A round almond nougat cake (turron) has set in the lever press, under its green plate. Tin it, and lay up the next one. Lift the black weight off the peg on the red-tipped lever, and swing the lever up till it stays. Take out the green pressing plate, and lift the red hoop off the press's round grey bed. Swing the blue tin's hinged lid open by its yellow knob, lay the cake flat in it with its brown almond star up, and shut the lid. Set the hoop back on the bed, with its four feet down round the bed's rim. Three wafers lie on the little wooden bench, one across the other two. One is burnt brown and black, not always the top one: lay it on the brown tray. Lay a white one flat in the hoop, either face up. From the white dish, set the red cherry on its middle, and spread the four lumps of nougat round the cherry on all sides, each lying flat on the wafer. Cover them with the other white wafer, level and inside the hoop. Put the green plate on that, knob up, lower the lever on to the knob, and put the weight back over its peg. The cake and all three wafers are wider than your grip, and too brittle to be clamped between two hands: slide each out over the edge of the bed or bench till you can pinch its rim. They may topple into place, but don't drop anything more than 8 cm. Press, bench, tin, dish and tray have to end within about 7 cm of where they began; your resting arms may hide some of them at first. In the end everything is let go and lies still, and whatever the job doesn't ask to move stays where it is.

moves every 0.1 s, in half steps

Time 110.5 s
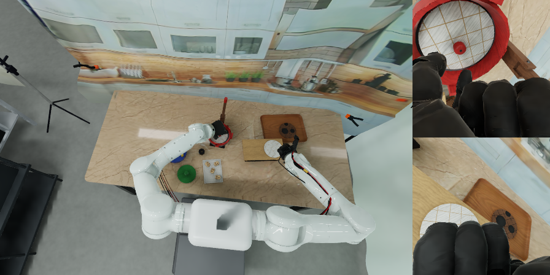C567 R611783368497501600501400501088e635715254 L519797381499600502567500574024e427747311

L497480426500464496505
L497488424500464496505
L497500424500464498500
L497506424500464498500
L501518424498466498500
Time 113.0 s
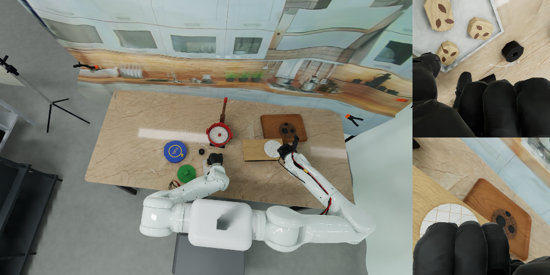C567 R611783368497501600501400501088e635715254 L516822347498600501481499598032e442773279

L500496504
L500496504
L500496502
hold
hold
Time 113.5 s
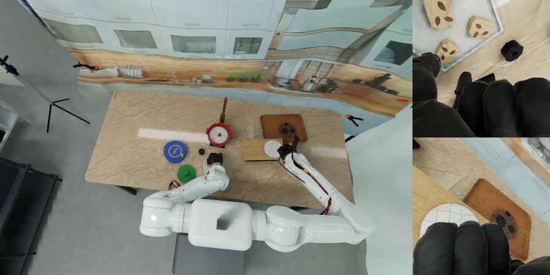C567 R611783368497501600501400501088e635715254 L516821348499600501480499598032e442773278

hold
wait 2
L502516502
L502530504
L498540500
L498540498e514508475
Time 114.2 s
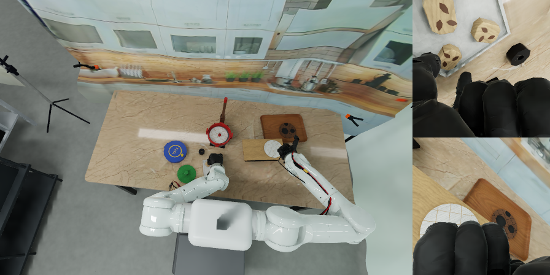C567 R611783368497501600501400501088e635715254 L516827349499600502481498598032e443774277

L498532498e515508472
L499524494
L500512498498500500477
L500504498498500500477
L498502500498500500491
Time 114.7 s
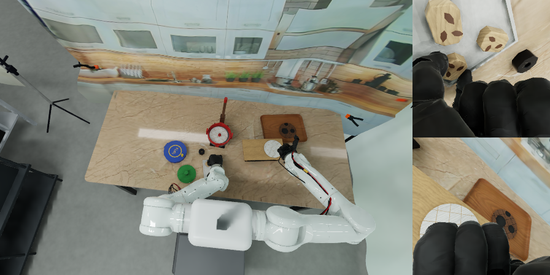C567 R611783368497501600501400501088e635715254 L516830348499600501481499598022e445775274

L498502500500500500491
L498502500500500500491
hold
hold
L498482498
L498464498
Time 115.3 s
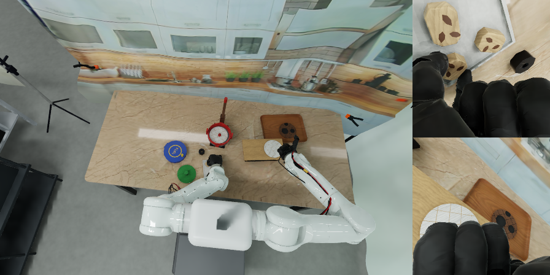C567 R611783368497501600501400501088e635715254 L516830348499600500480500598022e444775274

L502454502e501502494
L502454504e503502494
L504474500
L504490500
hold
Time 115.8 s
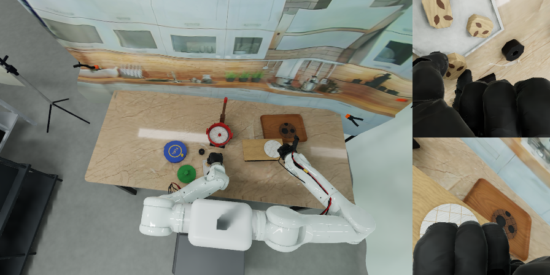C567 R611783368497501600501400501088e635715254 L516822348499600501481499598022e444775274

hold
L500476502
L500454504
L500422522502498500490
L499402536
L500402566504496498490
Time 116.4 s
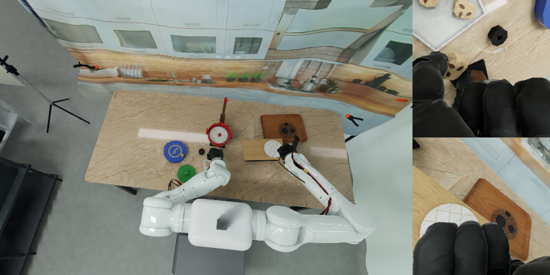C567 R611783368497501600501400501088e635715254 L515809350497600499480500598022e445774277

L498414587e539492546
L495444589e538492539
L498470581500496496490
L495484577
L497484553
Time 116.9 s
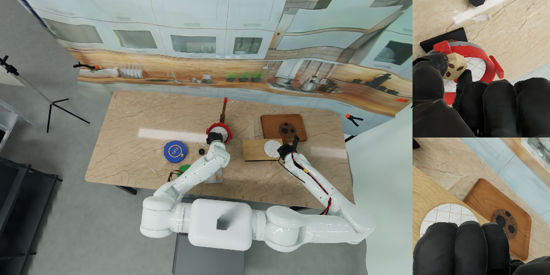C567 R611783368497501600501400501088e635715254 L514798370499600499478501598022e452772288

L495498551502496500490
L498512560
L494514567
L497506549
L497514532
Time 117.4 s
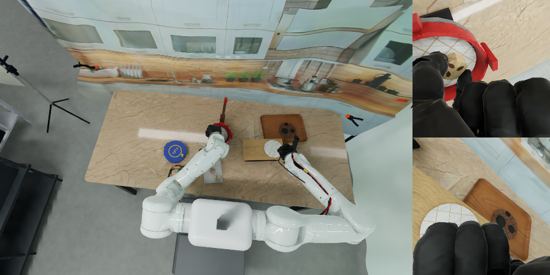C567 R611783368497501600501400501088e635715254 L513800383499600500477500597022e455769294

L500522524
L498524520
L500518518
L500514516500498500490e514500501
L501506510e512500499
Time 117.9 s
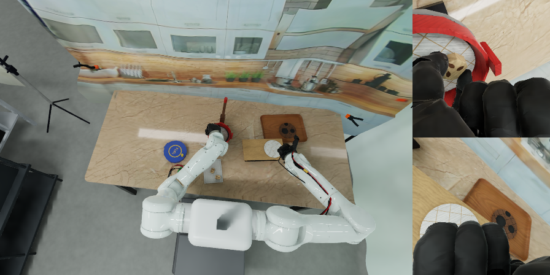C567 R611783368497501600501400501088e635715254 L513805388499600500476500597022e457769295

L502508502
L502512500
L500516500
L502516500
L502512500
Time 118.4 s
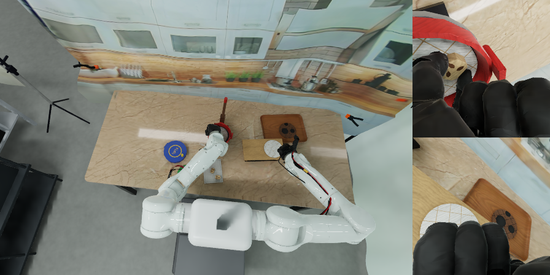C567 R611783368497501600501400501088e635715254 L513808388498600500476500597022e458769294

L502506498
hold
hold
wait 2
L502500500502500500514
L502500500500500500512
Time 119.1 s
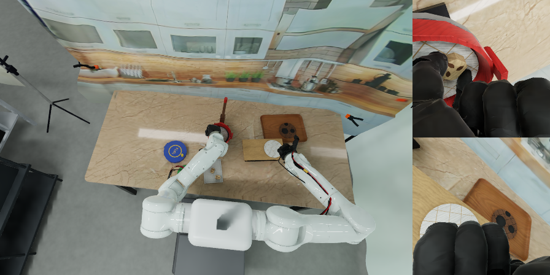C567 R611783368497501600501400501088e635715254 L513809388499600500476500597025e458769294

L502500500500500500506
hold
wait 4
L500476502
L500452502
L497432492502512502500
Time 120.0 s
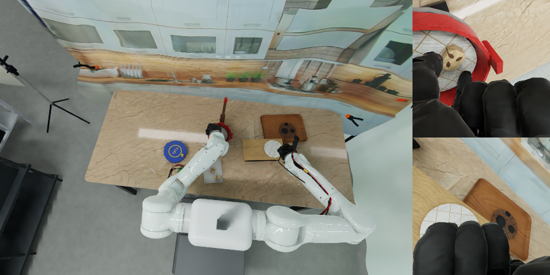C567 R611783368497501600501400501088e635715254 L513803387498600500477500597028e457769294

L492428481502524504500
L482450462502532504500
L478472444502534504500
L474498434503534506500
L475510432503536506500
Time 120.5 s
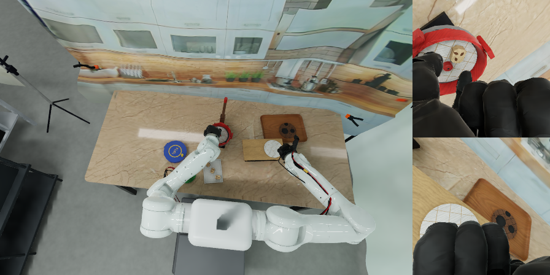C567 R611783368497501600501400501088e635715254 L510794376496600503507497600028e443769290

L475524430501536506500
L475530432501536506500
L475536432501536508500
L476540436501534508500
L478548438499534508505
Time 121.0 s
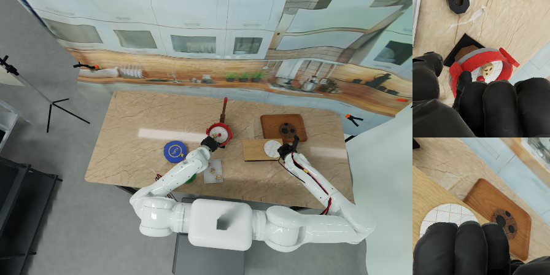C567 R611783368497501600501400501088e635715254 L507800361493600507536496593028e426767281

L476552442499536508505
L479556448499536506500
L480554458501530506500
L483542470499520506500
L488538477498516504500
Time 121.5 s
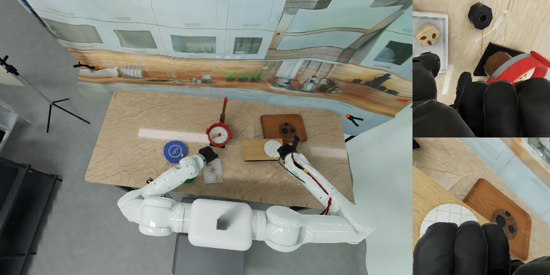C567 R611783368497501600501400501088e635715254 L503811350491599510560498580032e414762276

L492534485500516504500
L490534485498516504500
L493526489498512502500
L494518497500508502500
L496516496500506502500
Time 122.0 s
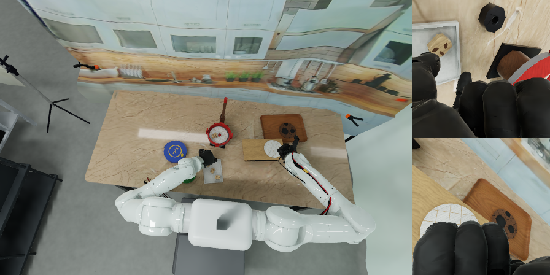C567 R611783368497501600501400501088e635715254 L503818347491599511570498572032e412760276

L496516498
L496516498500504502500
L498516498
L498514496500504502500
L498508498
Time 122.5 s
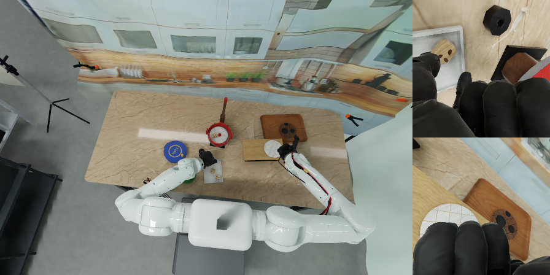C567 R611783368497501600501400501088e635715254 L502821347491599512572499569032e412760276

hold
hold
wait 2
L500516500
L500532502
L502538500
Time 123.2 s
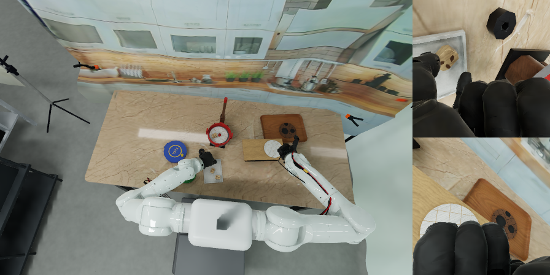C567 R611783368497501600501400501088e635715254 L502825347490599512572499569032e413761276

L502538500
L502528498
L502518498
L502508500498500498476
L502504500498500498476
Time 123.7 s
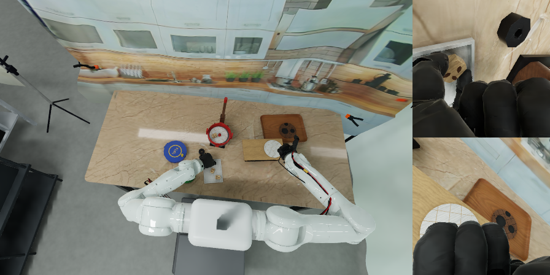C567 R611783368497501600501400501088e635715254 L502830347491599511572499569021e414762276

L502500500500500500492
L500500500500500500492
L500500500500500500492
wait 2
L500480500
L500462500
L500454502
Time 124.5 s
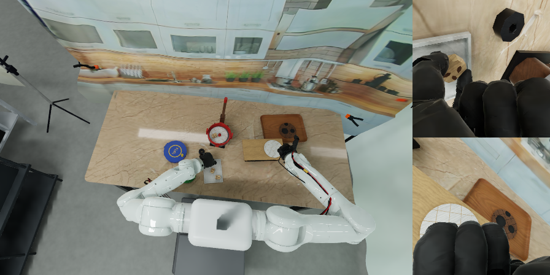C567 R611783368497501600501400501088e635715254 L502827347491599510572499569021e414761276

L498456502
L498474504
L498490504
hold
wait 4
L498476504
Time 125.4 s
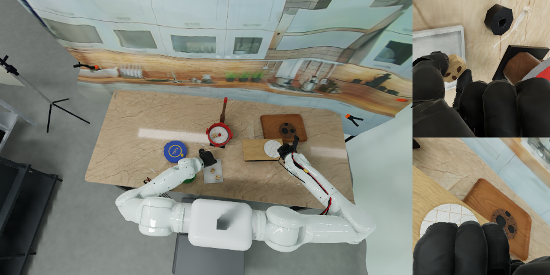C567 R611783368497501600501400501088e635715254 L502821347491599511572500569021e412760277

L501454508500504500490
L509424531502512500490
L515406549502516500490
L521404576504516498490
L529412590506516497490
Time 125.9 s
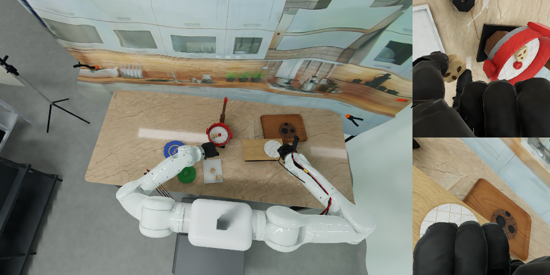C567 R611783368497501600501400501088e635715254 L505805354492599510580500560021e413758285

L527438590504514500490
L526456580504512500490
L525468572502510498490
L519480546500506498490
L521490548500508500490
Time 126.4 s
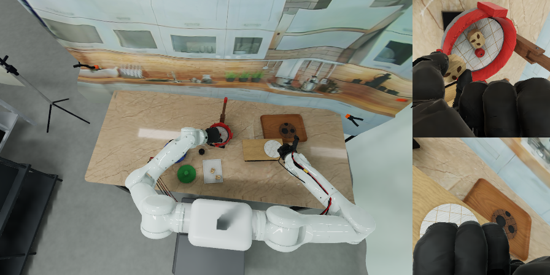C567 R611783368497501600501400501088e635715254 L510794373493599513586499551021e423755301

L526498558500512500490
L527496572500510500490e536462565
L519496548500506500490e519464548
L515506549502508500490
L522522556500512500490
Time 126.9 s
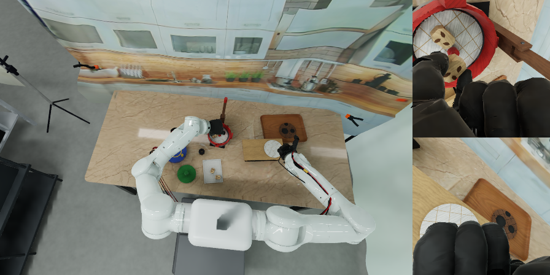C567 R611783368497501600501400501088e635715254 L515796387495599514590499543021e430748313

L522528558500510500490
L518516542500506500490
L511522527500504500490e525472528
L510528519e520474524
L502532516500504504490
